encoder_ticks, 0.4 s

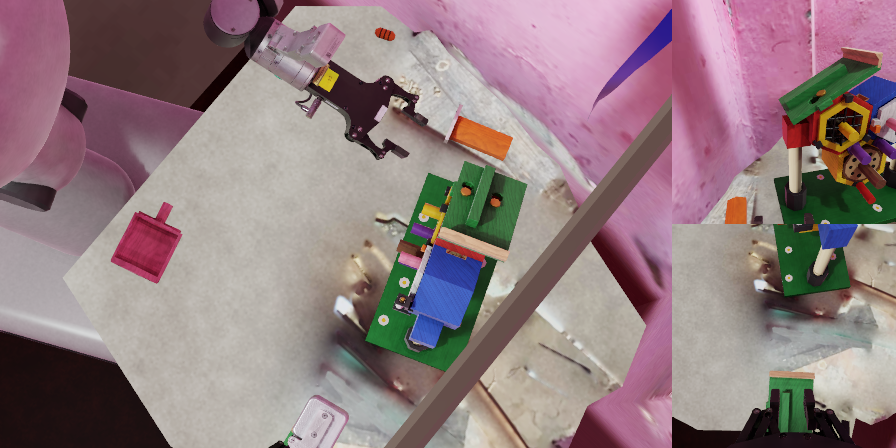R joints 108 67 -120 -91 46 22 57, 441 -261 167, 12 47 -88, 97 -23 1, 23. L joints 12 33 28 -114 -25 11 22, 443 145 101, 94 -22 -26, -24 -97 -2, 40. Camera 459 -202 1343, -5 17 -98, 96 29 0
3279,2812,682,1013,2575,2295,2699,23,2181,2419,2370,754,1759,2168,2296,40

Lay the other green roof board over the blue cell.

3226,2841,654,1041,2563,2222,2668,24,2181,2419,2370,754,1759,2168,2296,40
